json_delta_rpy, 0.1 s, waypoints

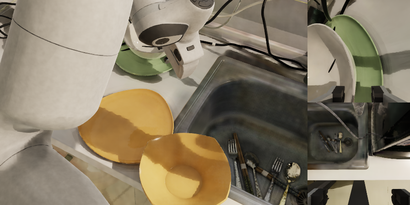R 330 -260 354, 5 1 -100, -2 -100 -1, 78. L 593 363 72, 23 40 -89, -45 -77 -46, 32. Camera -117 7 733, 59 32 -74, 49 -87 1

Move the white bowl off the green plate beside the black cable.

{"left": {"position": {"x": 12.0, "y": 2.3, "z": -7.9}, "rotation": {"roll": 0.2, "pitch": -1.1, "yaw": 0.0}, "grip": 0.00}}
